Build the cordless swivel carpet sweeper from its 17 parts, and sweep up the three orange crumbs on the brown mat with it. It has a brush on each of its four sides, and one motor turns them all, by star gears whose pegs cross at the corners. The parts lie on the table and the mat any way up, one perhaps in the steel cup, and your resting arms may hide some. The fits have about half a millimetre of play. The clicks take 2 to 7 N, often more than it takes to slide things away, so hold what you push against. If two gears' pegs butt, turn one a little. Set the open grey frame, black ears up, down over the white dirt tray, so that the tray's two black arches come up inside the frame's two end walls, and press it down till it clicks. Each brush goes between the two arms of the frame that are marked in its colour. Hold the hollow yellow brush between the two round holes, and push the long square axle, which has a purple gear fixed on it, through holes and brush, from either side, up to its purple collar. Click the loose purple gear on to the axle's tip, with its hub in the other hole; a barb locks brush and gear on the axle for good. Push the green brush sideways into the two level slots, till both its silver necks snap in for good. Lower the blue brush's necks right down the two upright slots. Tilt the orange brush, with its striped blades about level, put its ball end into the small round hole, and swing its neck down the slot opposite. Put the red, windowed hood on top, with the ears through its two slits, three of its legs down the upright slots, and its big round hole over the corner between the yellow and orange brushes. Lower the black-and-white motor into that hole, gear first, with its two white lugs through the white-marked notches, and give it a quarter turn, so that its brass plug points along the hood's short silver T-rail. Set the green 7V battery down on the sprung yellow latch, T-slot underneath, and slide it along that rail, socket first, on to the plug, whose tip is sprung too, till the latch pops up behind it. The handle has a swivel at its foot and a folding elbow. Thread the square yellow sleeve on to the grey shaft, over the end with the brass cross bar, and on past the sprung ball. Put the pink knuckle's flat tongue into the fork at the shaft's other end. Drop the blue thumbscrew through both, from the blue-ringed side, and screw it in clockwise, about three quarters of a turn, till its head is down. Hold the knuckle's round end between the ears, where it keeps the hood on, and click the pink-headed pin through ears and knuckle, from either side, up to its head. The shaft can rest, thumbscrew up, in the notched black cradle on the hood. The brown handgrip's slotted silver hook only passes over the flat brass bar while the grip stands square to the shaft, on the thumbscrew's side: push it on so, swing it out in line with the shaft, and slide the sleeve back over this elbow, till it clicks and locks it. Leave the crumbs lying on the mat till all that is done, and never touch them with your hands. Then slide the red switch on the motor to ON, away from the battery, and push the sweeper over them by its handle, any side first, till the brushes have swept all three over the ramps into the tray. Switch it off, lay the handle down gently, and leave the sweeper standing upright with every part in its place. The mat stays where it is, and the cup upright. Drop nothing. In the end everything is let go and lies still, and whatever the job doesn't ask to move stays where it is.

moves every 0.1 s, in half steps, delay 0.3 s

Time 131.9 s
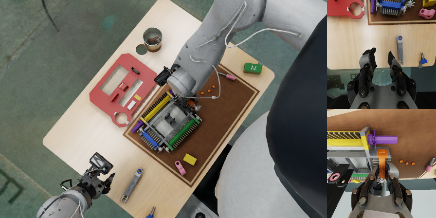C580 R523766306505600496569499572016e545634331 L452751239536582545580498440030e454626187

R508508494518500516490
R508510494519500518490
R508510491517500517490
R507508489515500516490
